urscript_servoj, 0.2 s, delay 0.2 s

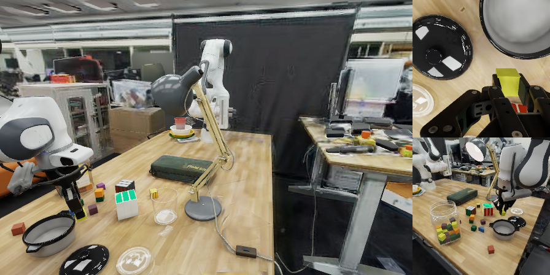R joints 37 19 -19 -153 -4 175 48, 410 103 92, 10 -8 -99, 44 90 -3, 26. Camera 144 -467 493, 84 46 -30, 48 -88 2
servoj([0.6440, 0.3259, -0.3344, -2.6736, -0.0753, 3.0469, 0.8294])
rq_move(181)

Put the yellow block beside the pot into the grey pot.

servoj([1.0738, 0.2743, -0.6370, -2.7696, -0.1426, 3.0980, 1.0837])
rq_move(255)
